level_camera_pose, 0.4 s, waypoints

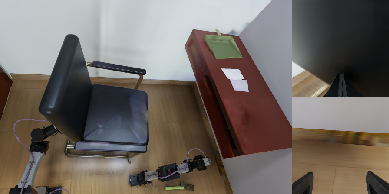R 863 1245 173, 91 33 23, 25 0 -97, 63. L -223 1016 364, 78 -13 62, 62 2 -78, 0. Camera 1460, 23 84 50, 96 -26 0
R716811293591533523525500403063 L444754341578487562562502422000

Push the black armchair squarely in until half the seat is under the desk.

R716811293591533523525500403062 L452754338583488555556503417000
